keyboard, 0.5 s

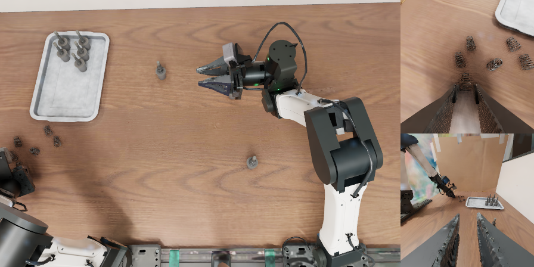R -17 705 385, -100 -1 -6, -6 -1 100, 31. L -522 877 197, -23 75 61, 94 0 35, 22. Camera 895, -3 94 33, 100 3 0

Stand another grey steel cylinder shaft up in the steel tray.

R> x1 L> r17 w2 i1 z9
